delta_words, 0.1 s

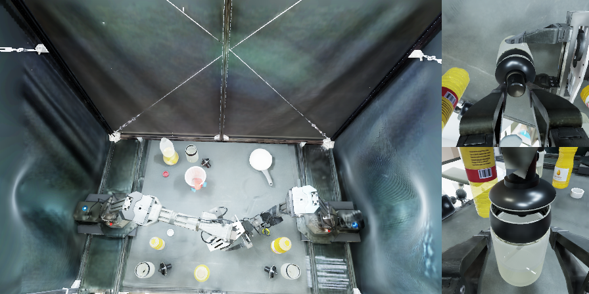R 35 1186 106, -87 14 -48, -48 0 88, 61. L 38 1102 104, -1 100 1, 87 1 49, 22. Camera 1250, 2 90 44, 100 -2 0

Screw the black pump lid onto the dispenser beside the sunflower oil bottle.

R down 3 away 4 cw 1 tipright 1 close 14 L down 12 near 1 tipaway 0 close 22
